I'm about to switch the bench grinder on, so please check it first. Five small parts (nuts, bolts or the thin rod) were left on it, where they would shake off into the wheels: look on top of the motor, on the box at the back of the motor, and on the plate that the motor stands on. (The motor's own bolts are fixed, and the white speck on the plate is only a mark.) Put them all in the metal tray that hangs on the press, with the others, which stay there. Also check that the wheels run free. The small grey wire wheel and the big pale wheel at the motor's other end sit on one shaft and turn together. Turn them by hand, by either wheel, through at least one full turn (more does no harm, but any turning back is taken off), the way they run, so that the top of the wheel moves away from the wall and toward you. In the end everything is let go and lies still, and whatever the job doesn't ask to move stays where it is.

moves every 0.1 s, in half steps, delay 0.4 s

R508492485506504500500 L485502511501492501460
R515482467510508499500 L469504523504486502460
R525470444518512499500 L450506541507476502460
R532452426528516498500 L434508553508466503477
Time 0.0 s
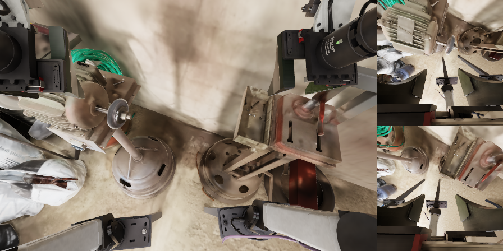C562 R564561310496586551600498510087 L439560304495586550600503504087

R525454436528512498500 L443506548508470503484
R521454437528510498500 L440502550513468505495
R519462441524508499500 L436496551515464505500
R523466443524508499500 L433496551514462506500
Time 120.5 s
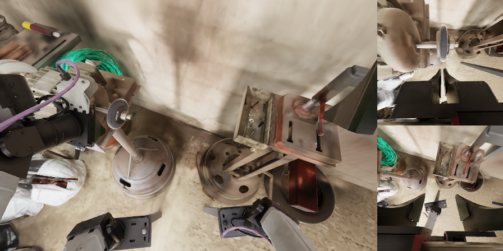C562 R576547284511566574599497488087 L446596301515572567597503475005

L501488507
L501490507
L501492507
L501496504
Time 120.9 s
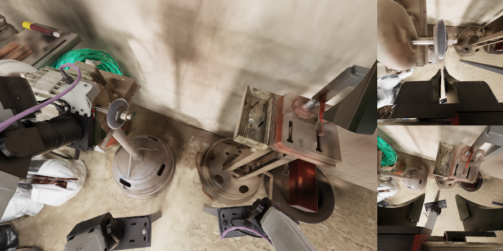C562 R576547284511566574599497488087 L447597299516574565597501474005

L501496504
hold
hold
L505474520487496501500
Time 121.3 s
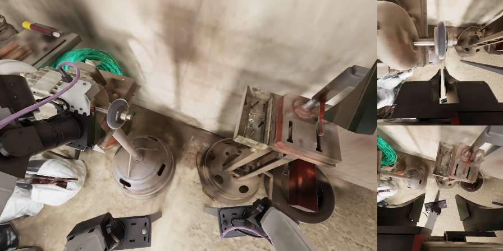C562 R576547284511566574599497488087 L446596300516574566597502474005

L510448540473494503500
L515442560469492507500
L512466557466488507500
L510488543466486507500
L499504520470484506500
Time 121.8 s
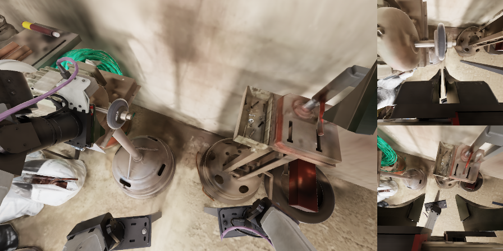C562 R576547284511566574599497488087 L447592302517574565596502472005

L502516528473486506500
L506526538471486507500
L512528563473490509500
L506530544477490508500
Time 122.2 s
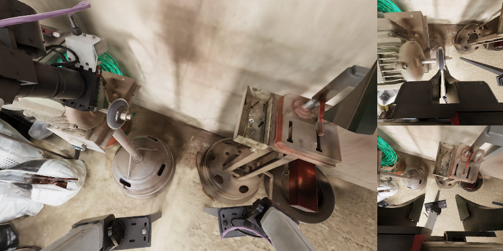C562 R576547284511566574599497488087 L451582316516580558595503470005

L503544535476488509500
L504556534473488509500
L507560537474490510500
L500552511479492506500
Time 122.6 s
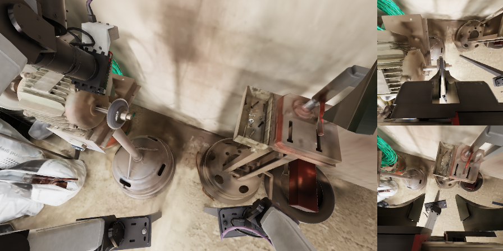C562 R576547284511566574599497488087 L454583326515585551595502469005

L489534480486492505500
L480508455498492504500
L477498437507492502500
L471492431514492501500
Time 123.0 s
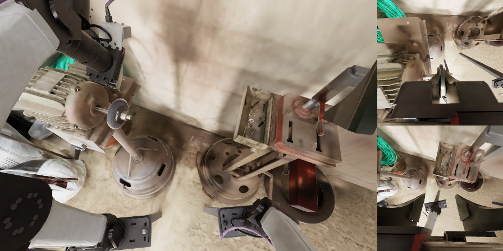C562 R576547284511566574599497488087 L457589333513589544595501469005

L468484439524494499500
L472502444523496498500
L479516451523498495500
L482526460521500497500
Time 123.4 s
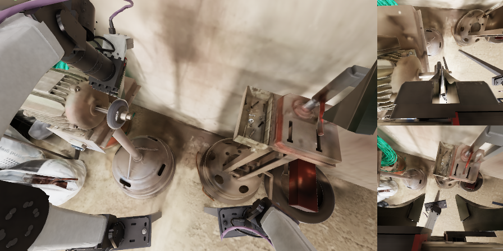C562 R576547284511566574599497488087 L456591327513590543595500470005

L483534461520500495500
L484542465519500496500
L486548470517500495500
L488554481517500495500
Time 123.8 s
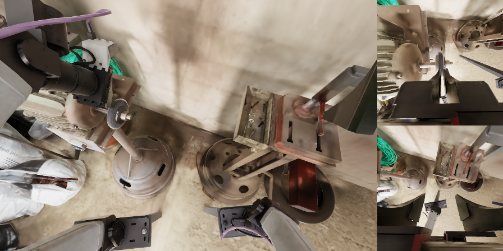C562 R576547284511566574599497488087 L452588318514583555596502473005

L490558490520500495500
L496562501520502495500
L500564511523504495500
L499558499517504495500
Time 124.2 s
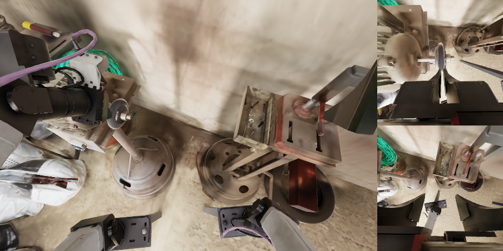C562 R576547284511566574599497488087 L450592310516575564596502474005

L498542480513504496500
L493526471510502499500
L487468471503502503500
L484422471496500507500
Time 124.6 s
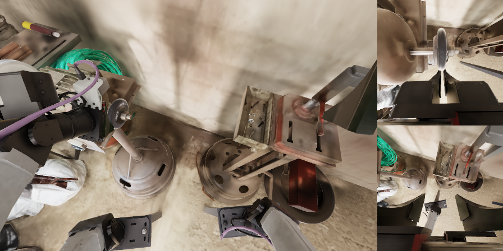C562 R576547284511566574599497488087 L449603306517574566597500475005

L489426477494500505500
L494458479494500503500
L501512469486498499500
L500524473485498498500
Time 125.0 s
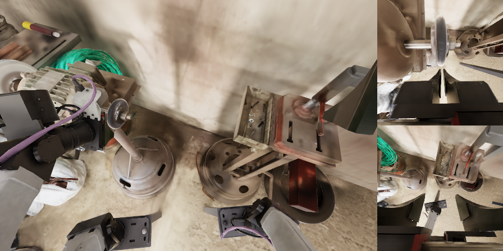C562 R576547284511566574599497488087 L448603303518571568597501474005

L499516482490498498500
L496514487494498500500
L497510491
L497508494
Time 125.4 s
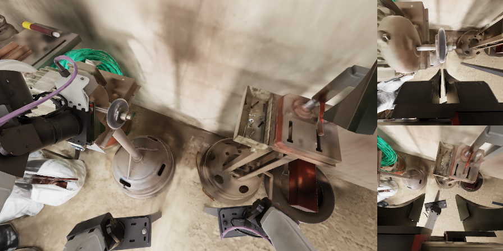C562 R576547284511566574599497488087 L447594302517571569596503473005

L499508496
L499508496
L499508496
L497504497
